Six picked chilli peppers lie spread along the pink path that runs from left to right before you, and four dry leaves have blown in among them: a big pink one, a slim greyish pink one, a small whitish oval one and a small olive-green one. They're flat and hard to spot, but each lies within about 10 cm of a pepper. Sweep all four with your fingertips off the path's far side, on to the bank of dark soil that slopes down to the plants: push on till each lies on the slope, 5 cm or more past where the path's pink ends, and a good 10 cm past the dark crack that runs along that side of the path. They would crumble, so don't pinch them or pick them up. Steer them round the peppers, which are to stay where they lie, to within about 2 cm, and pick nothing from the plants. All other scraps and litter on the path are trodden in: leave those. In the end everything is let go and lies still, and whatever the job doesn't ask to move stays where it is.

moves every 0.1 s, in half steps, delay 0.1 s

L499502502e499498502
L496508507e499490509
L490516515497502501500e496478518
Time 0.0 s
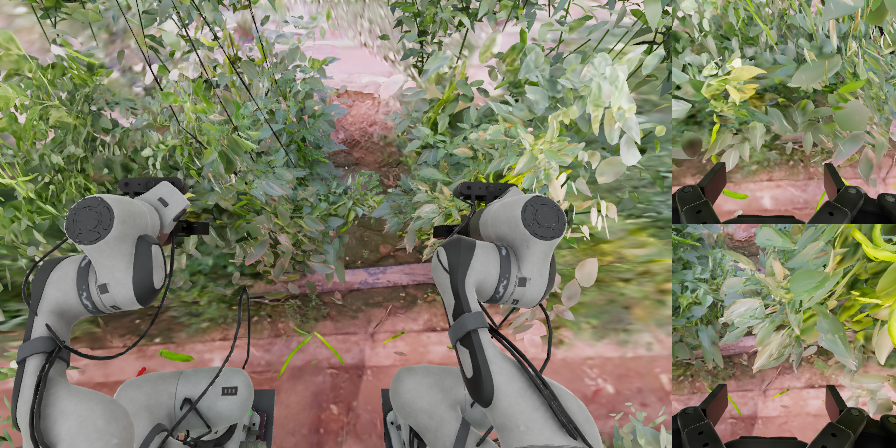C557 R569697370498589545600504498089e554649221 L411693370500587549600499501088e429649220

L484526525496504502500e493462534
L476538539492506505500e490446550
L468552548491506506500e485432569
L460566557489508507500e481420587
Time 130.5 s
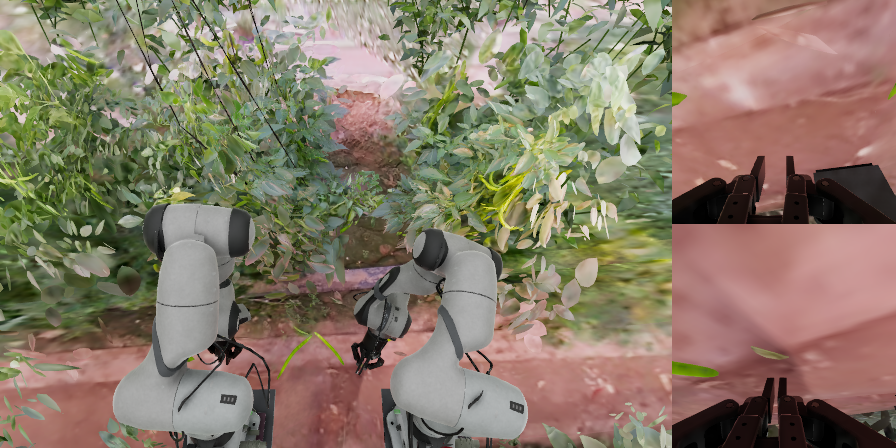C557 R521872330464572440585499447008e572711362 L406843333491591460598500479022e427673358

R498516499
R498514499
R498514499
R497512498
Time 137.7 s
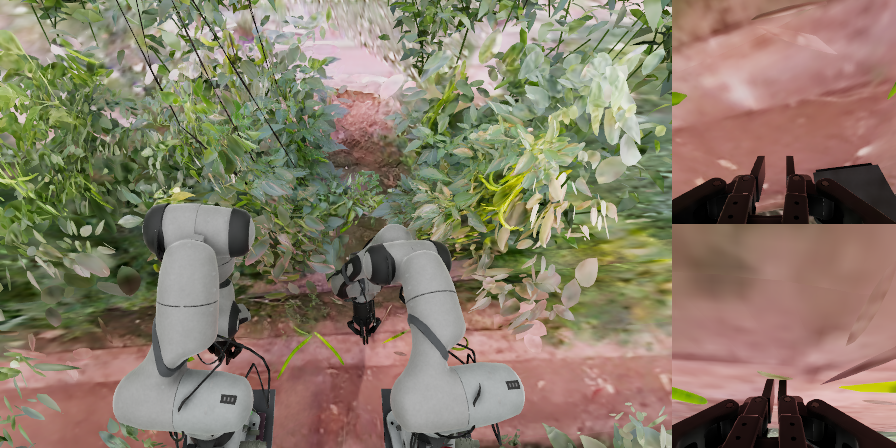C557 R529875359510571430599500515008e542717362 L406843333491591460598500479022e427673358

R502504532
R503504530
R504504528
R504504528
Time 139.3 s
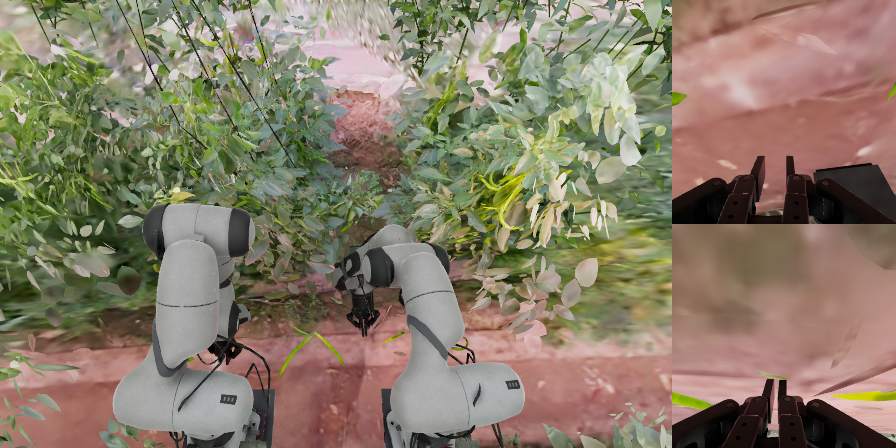C557 R528874365510571431599500515008e542720361 L406843333491591460598500479022e427673358

R503504502
R503504502
R503504502
R503504502
R503504502
R503504502
R503504502
R502504504
R503504507
R502504508
R503504511
R500504514
R499504516
R498504518
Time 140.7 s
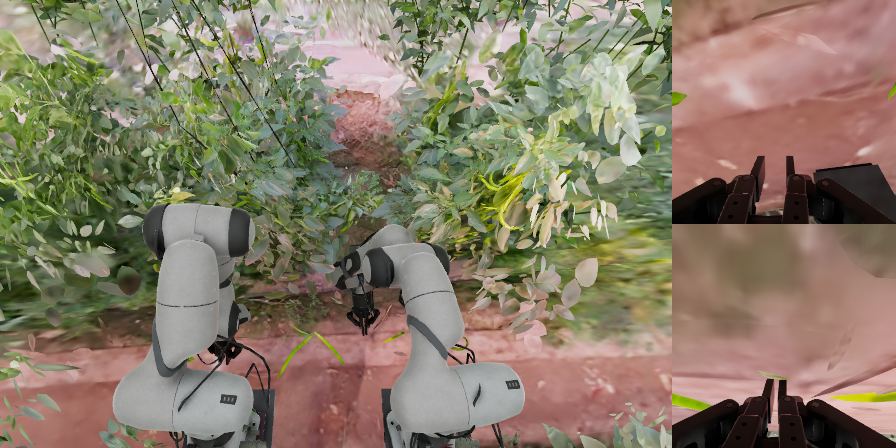C557 R529875367510572431599500515008e542720361 L406843333491591460598500479022e427673358

R498506518
R497506520
R496506521503500499500
R495506523
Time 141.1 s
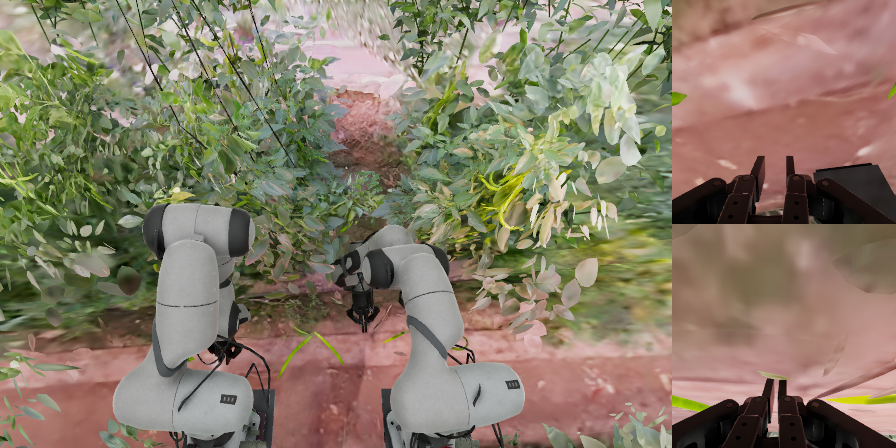C557 R528874370510572431599500515008e542721361 L406843333491591460598500479022e427673358

R494506525
R494506525504500500500
R494506525
R495506523
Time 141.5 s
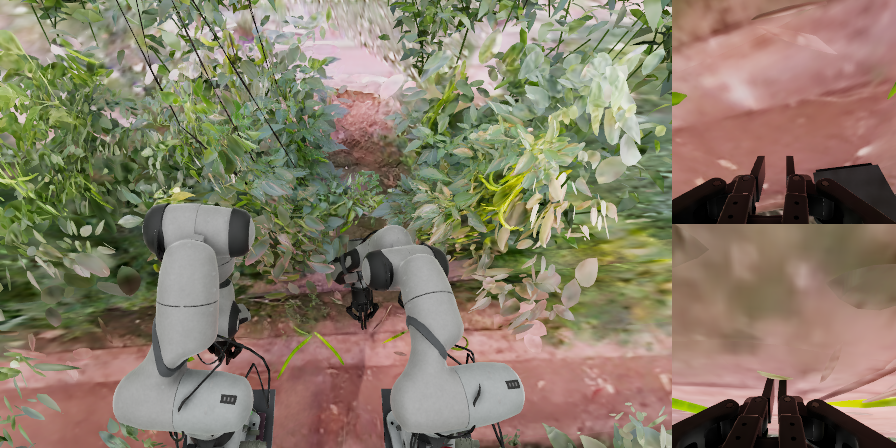C557 R528875373510573432599500515008e542722361 L406843333491591460598500479022e427673358

R495506523
R495506523504500500500e489510495
R495506523e489510495
R495506523
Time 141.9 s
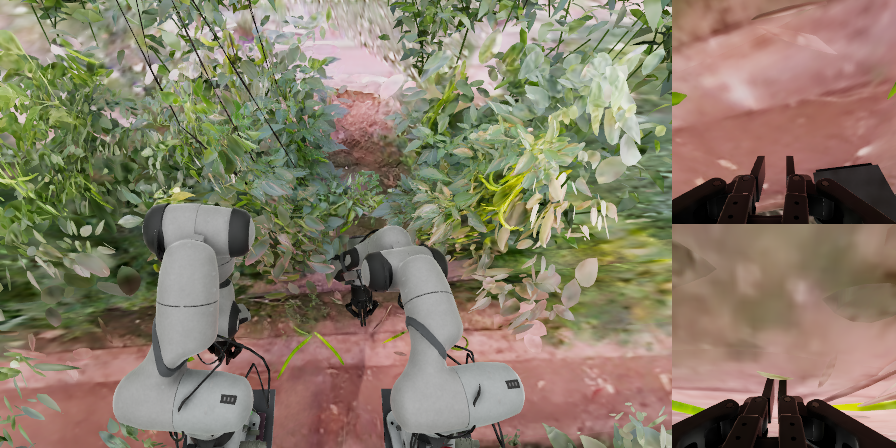C557 R527875376510573433599500514008e541723360 L406843333491591460598500479022e427673358

R495506523
R495506527506500501500
R494506532506500501500
R494508536508500503500
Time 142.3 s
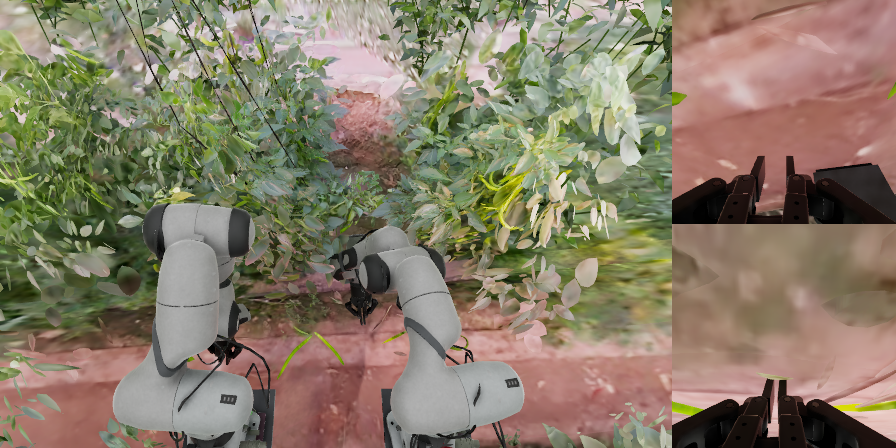C557 R527874377511574433599499515008e540724360 L406843333491591460598500479022e427673358

R494508536508500503500
R494508536508500503500
R494510536508500503500
R494510536508500503500
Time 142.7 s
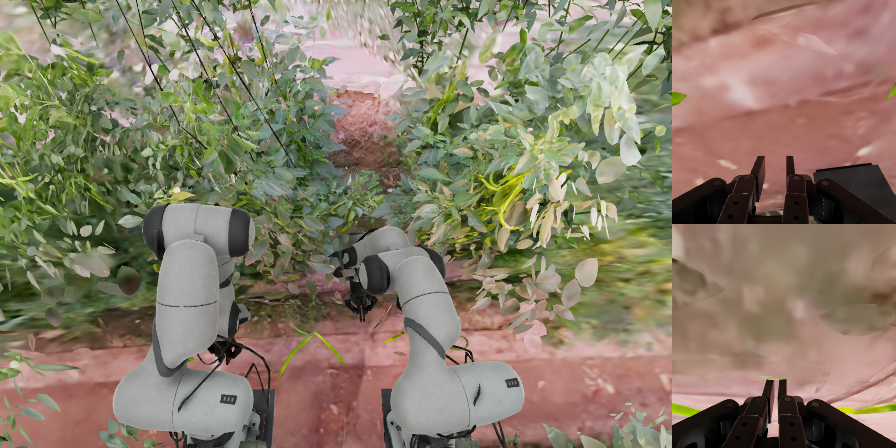C557 R527874381510575434599499515008e540725360 L406843333491591460598500479022e427673358

R495510535508500503500
R494514536510500504500
R494518536511500505500
R494520536513500506500
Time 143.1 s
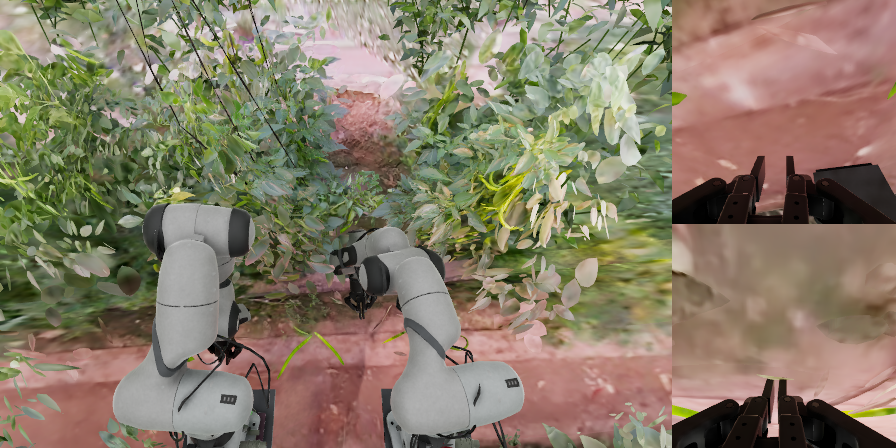C557 R526874383510575435599500515008e540725360 L406843333491591460598500479022e427673358

R493524541515502507500
R493526545516502508500
R493530550518502509500
R491532556521502508500
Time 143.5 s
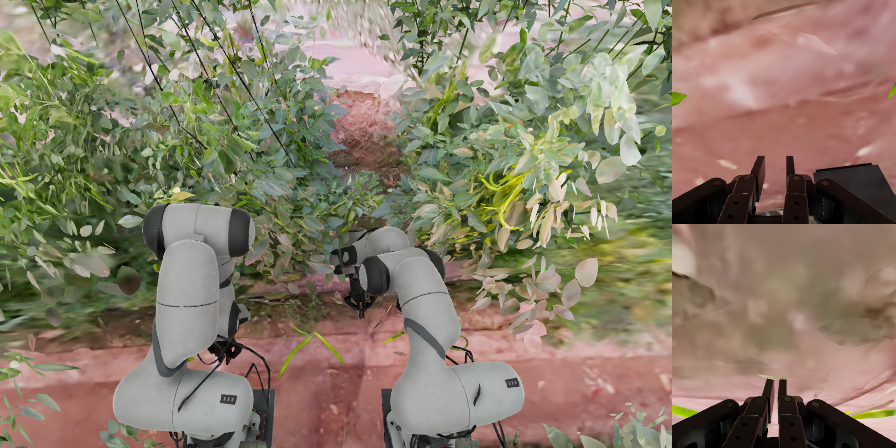C557 R526874383510576435599501516008e540726360 L406843333491591460598500479022e427673358

R491534560522502507500
R490538565524502508500
R488540568526502507500
R488542573528502508500
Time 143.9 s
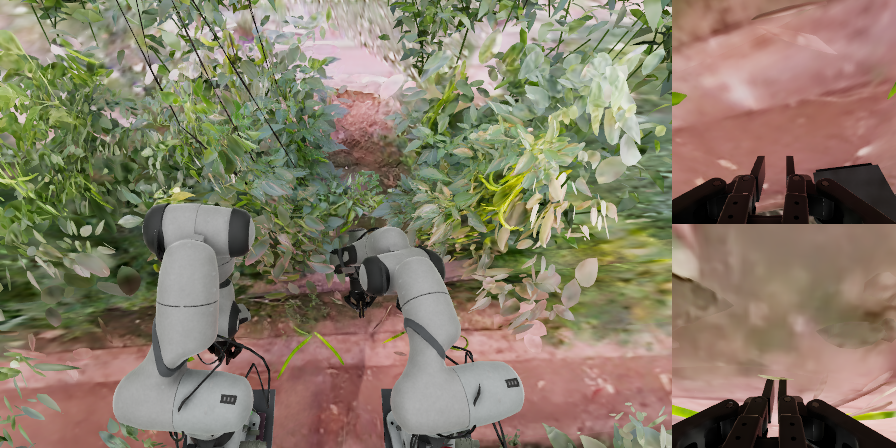C557 R526874384510576436599501516008e540726360 L406843333491591460598500479022e427673358

R488546575528504508500
R488548580531504507500
R488552584532504508500e497530489
R487554589534502509500
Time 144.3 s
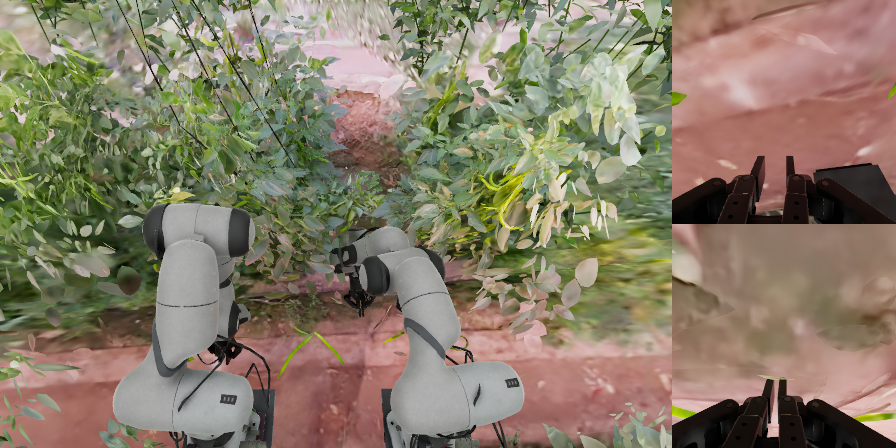C557 R526874385509577436599501515008e540726359 L406843333491591460598500479022e427673358

R485558592537502509500
R485560596538500507500
R486562602541500507500
R484566608542500508500
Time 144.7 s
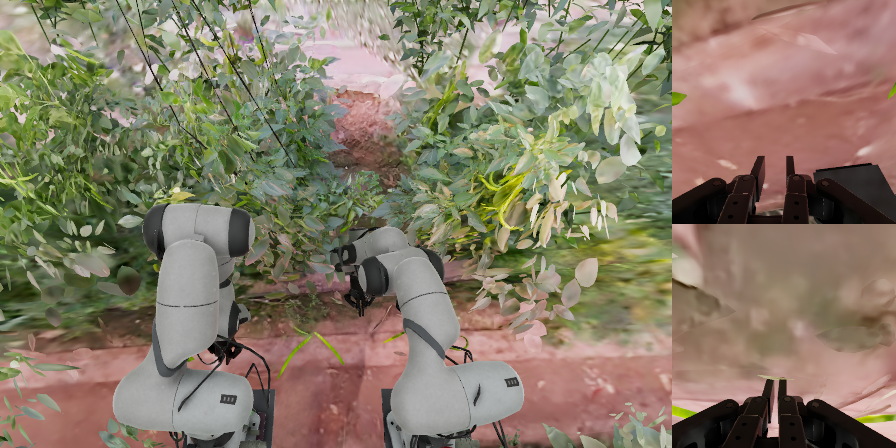C557 R525876389507580440599502514008e540727359 L406843333491591460598500479022e427673358

R488556587536500506500
R495532539517500503500
R497520520511500502500
R500500500500500500500
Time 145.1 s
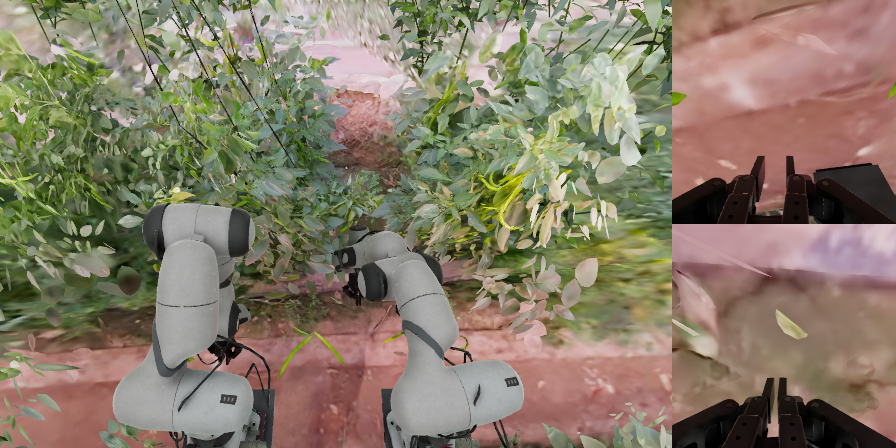C557 R524882401505589454599502515008e540730358 L406843333491591460598500479022e427673358

R500500500500500500500
R501498494
R501496494
R503496492
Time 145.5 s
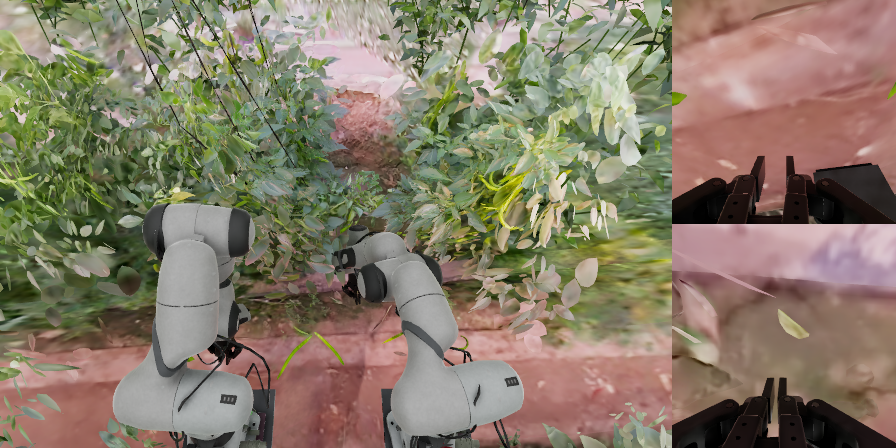C557 R524883402505589455599502516008e539731358 L406843333491591460598500479022e427673358

R503496492
R502486489497500501506
R503478488497500501506
R507438466492502497500
R509398444486502496500
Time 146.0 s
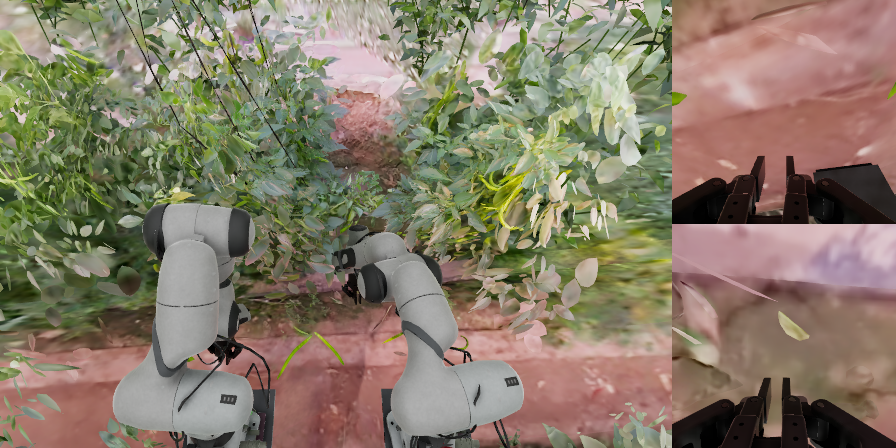C557 R524883402505589455599502516014e539728358 L406843333491591460598500479022e427673358

R511360426481502493500
R510372438484504492500
R512360427482504491500
R512390435485504493500
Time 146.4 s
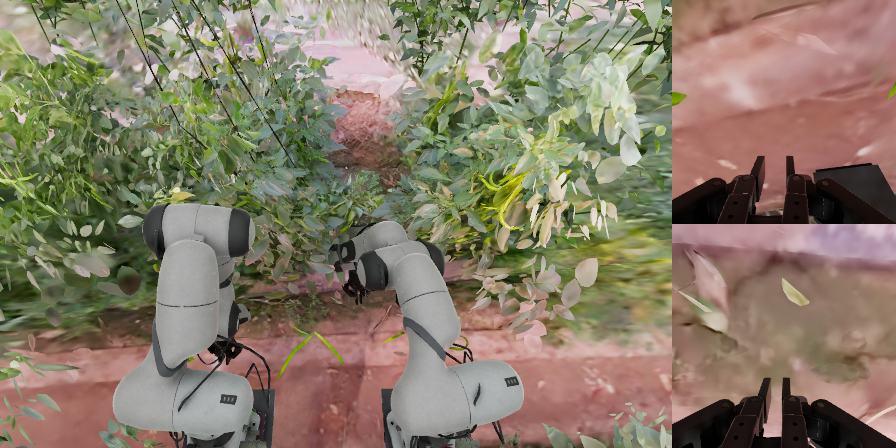C557 R524870397507587451599502517014e539717361 L406843333491591460598500479022e427673358

R512418439488504493500
R509442451490506494500
R507458459492506495500
R506466468494506494500
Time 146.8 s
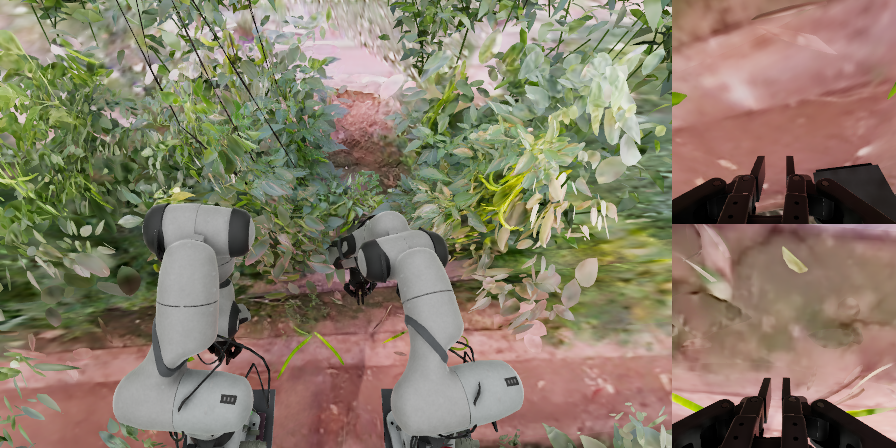C557 R525864393507585448599501516014e538708362 L406843333491591460598500479022e427673358

R503468473494504494500
R502470478495504497500
R502478478
R504486479
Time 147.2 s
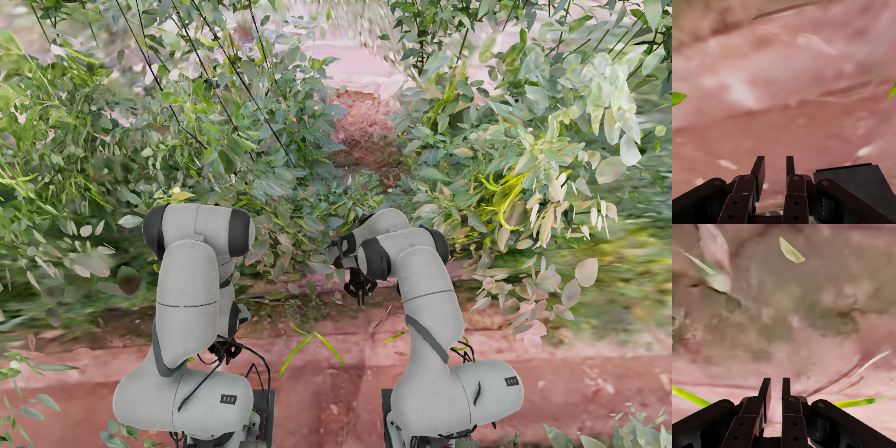C557 R525861392508585448599500514014e538705362 L406843333491591460598500479022e427673358

R503496483
R501502491
R499504497
R498504503
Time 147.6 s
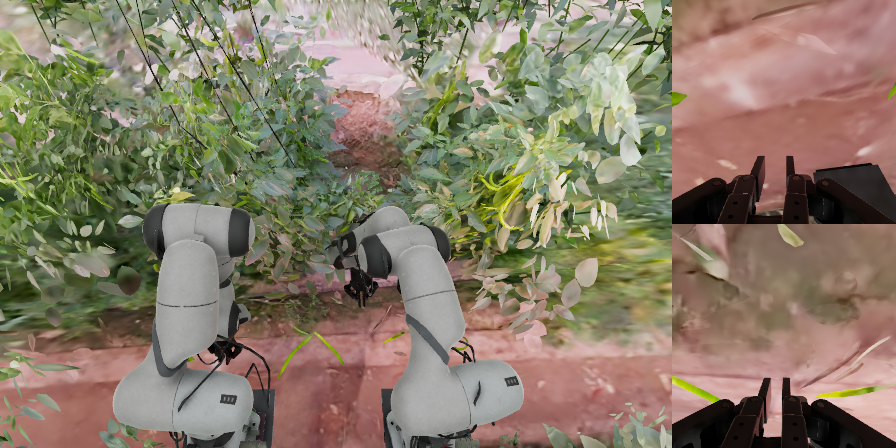C557 R526860389508584446599499514014e538703362 L406843333491591460598500479022e427673358

R497504505
R497504505
R497504505
R497504505
R497504505
R498504503
R498506503
R499506502
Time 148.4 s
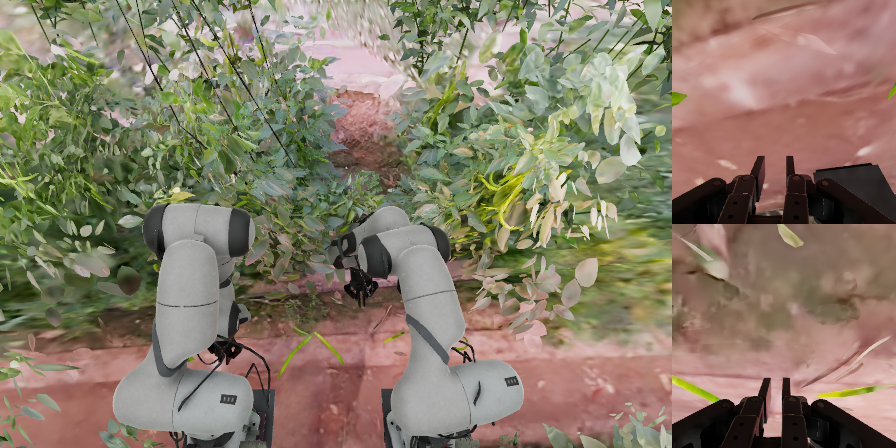C557 R525859390508584446599499514014e538703362 L406843333491591460598500479022e427673358

R499506502
R498506499
R498506499
R500504500
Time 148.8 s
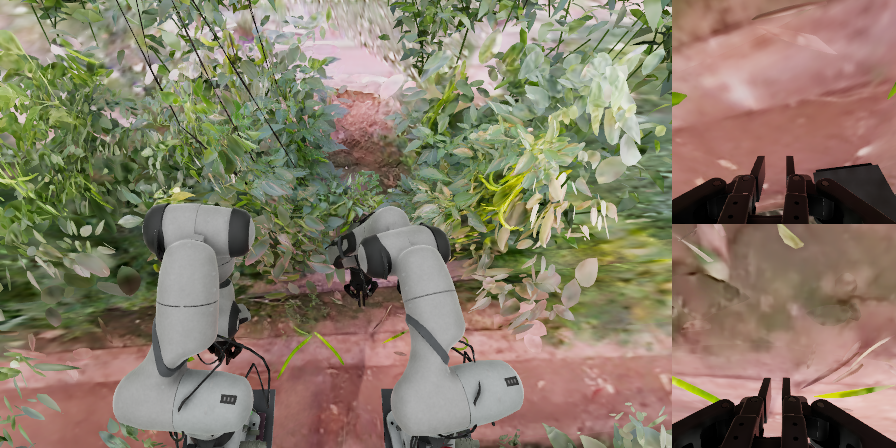C557 R525860390508584446599500514014e538704362 L406843333491591460598500479022e427673358

hold
hold
hold
hold
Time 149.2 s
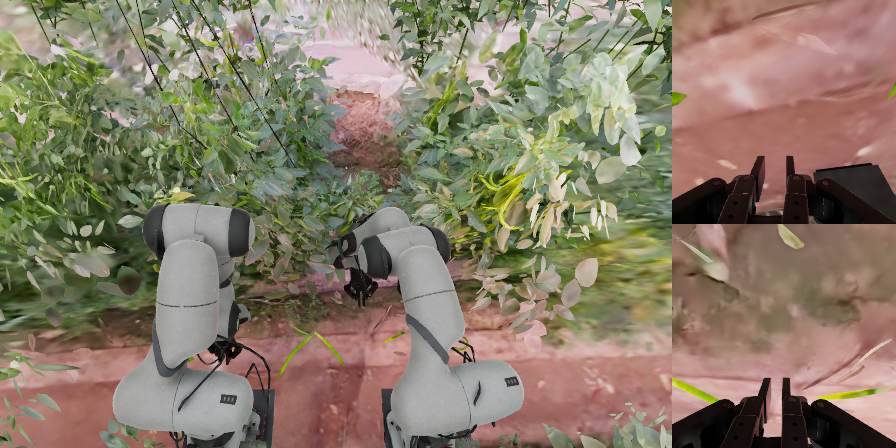C557 R525860390508584446599500514014e539704363 L406843333491591460598500479022e427673358

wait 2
R510500492500502500500e506496501
R536504476497514501500e532492506
R573508447493532503500e571484511
R607510411491554504500e616474514
R626508381488572504500e656462510
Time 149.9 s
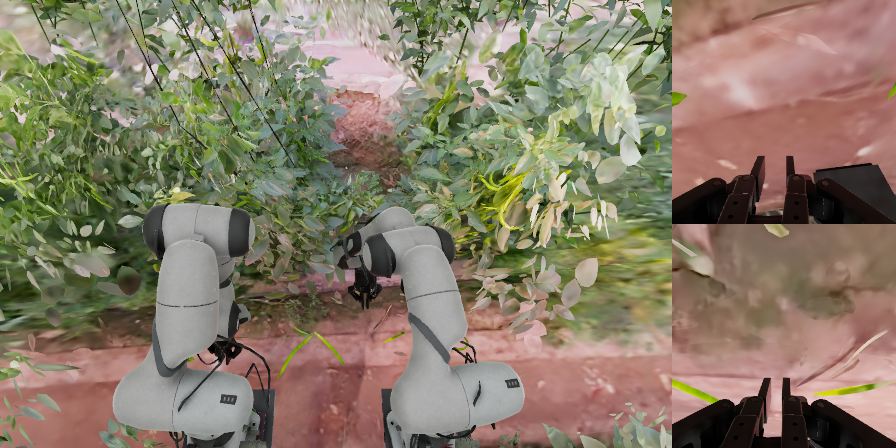C557 R533862385502582443600500503014e547704363 L406843333491591460598500479022e427673358

R625494352487584506500e684450497
R605474335484590507500e694438480
R575454330485590505500e690428463
R545438337486584503500e673424450
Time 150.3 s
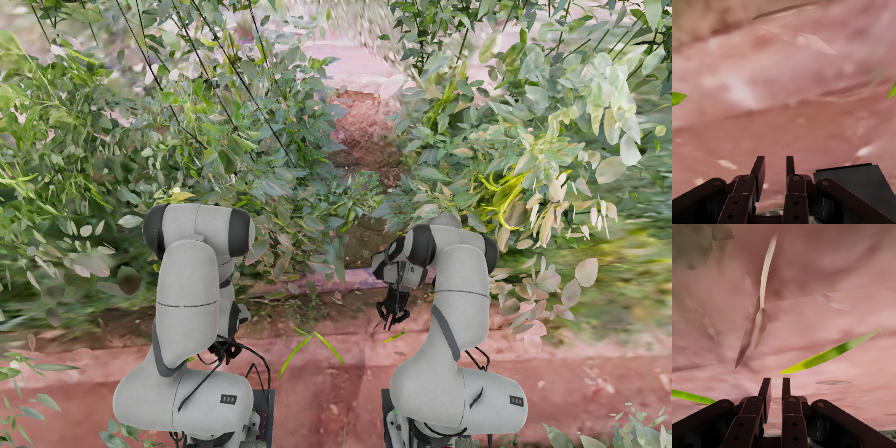C557 R552865363472576441592503460014e573702362 L406843333491591460598500479022e427673358

R521430357488574500500e646424443
R505430383489560498500e611430447
R496440420492540495500e569440461
R494454454494522494500e530452479
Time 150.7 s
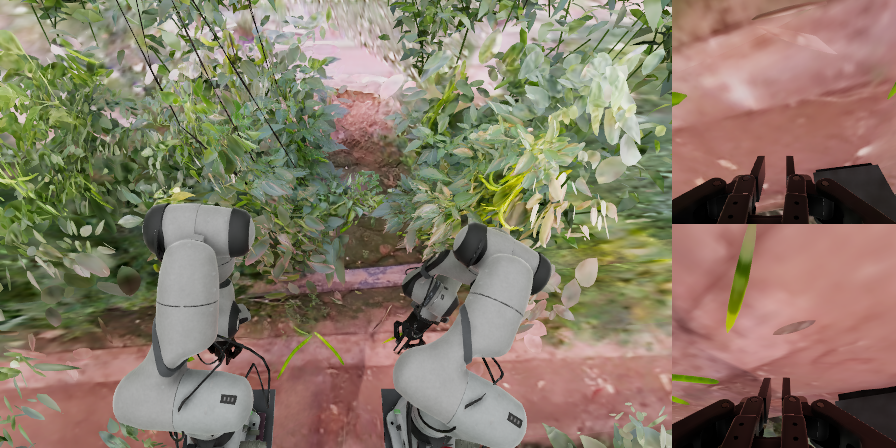C557 R556859344450571449573503432014e594697355 L406843333491591460598500479022e427673358

R494466480498510492500
R495474492498504492500
R498480496498502492500
R503482492498502492500
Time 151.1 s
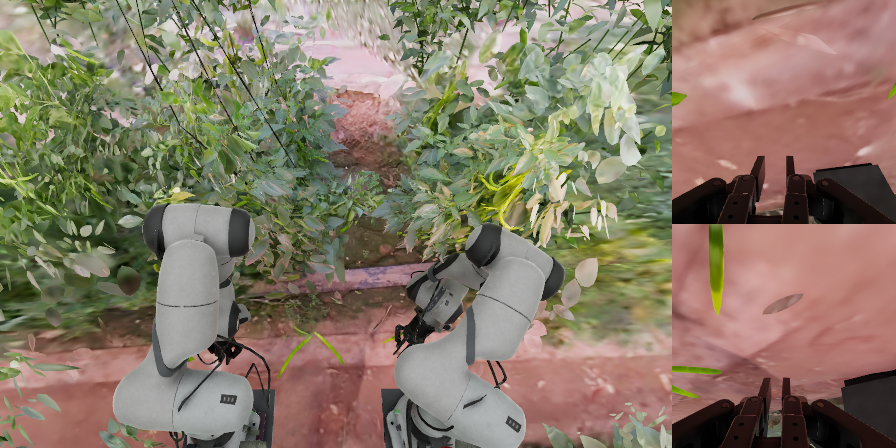C557 R554857342448570451571502429014e597695353 L406843333491591460598500479022e427673358

R506484490498502492500
R508486491500500493500
R507490493500500493500
R508494495
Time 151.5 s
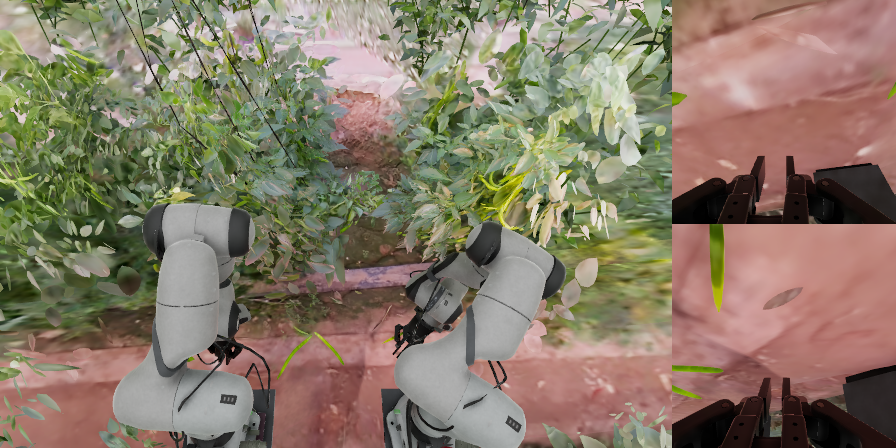C557 R554855342449571451570501428014e597693353 L406843333491591460598500479022e427673358

R507498497
R504502498
R503504499
R500506500
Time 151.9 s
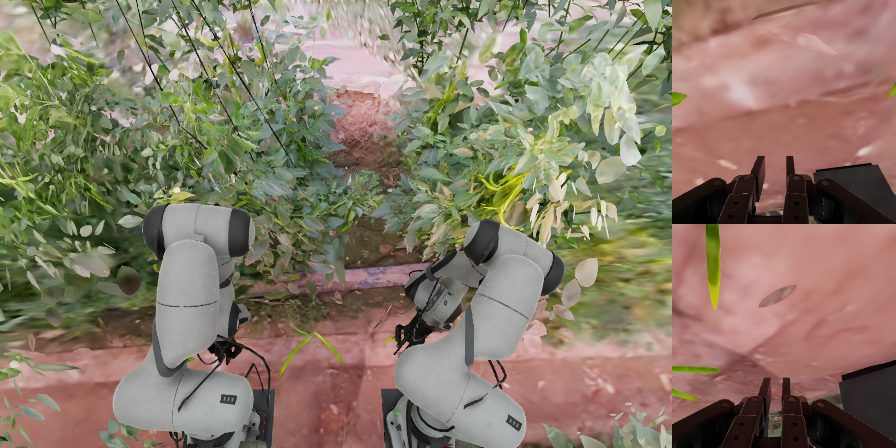C557 R555854341451572451570499429014e596691353 L406843333491591460598500479022e427673358

R500506500
R499504502
R499504502
R497504501
R497504501
R499504502
R499504502
R497534498501500503494
R495560497501500503494
R493566496
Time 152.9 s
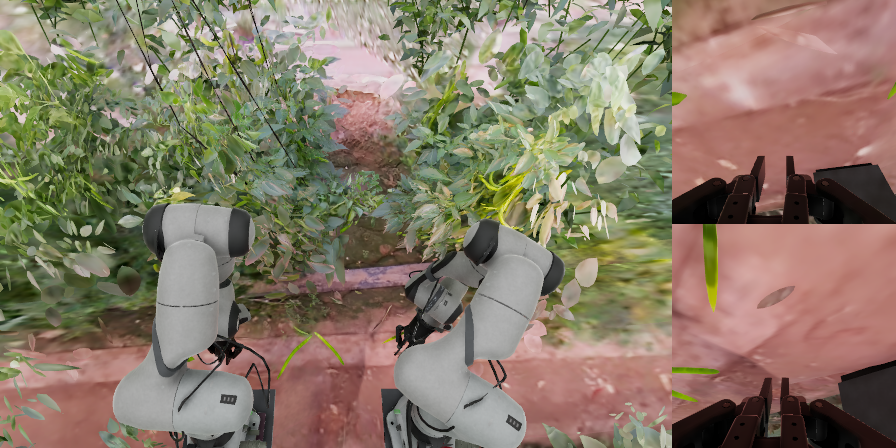C557 R555856341451572451570499428007e596693353 L406843333491591460598500479022e427673358

R496574495
R498570499
R503562502
R505554503
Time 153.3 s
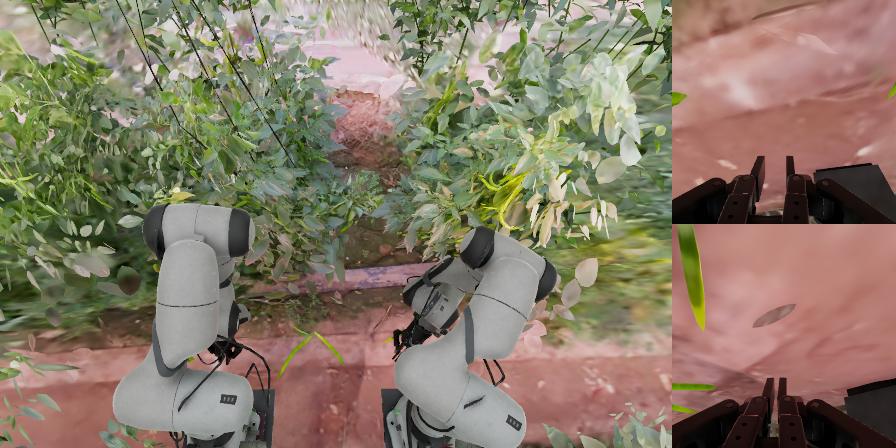C557 R554865340450572451568498427007e596701354 L406843333491591460598500479022e427673358

R505546503
R505540503502494501500
R504534500502494501500
R504530500502494501500
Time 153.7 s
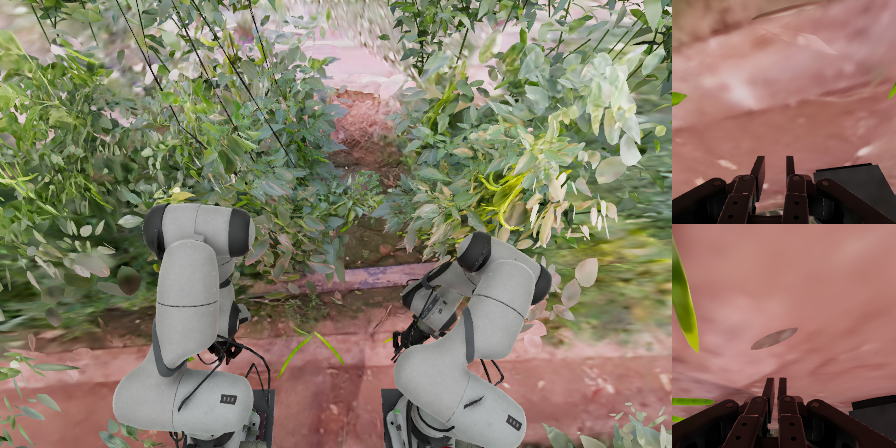C557 R554870341450572452568499427007e596707354 L406843333491591460598500479022e427673358

R503524499502494501500
R506520499502494501500
R506518499502494501500
R506516499502492501500
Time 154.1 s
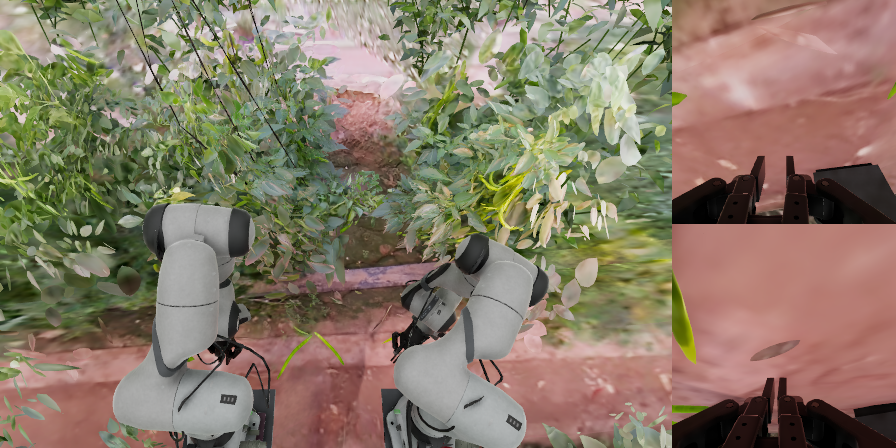C557 R554872341450572452568498427007e596709354 L406843333491591460598500479022e427673358

R504516498502492501500
R504514498501492503500
R505514496501494503500
R505512496501494503500
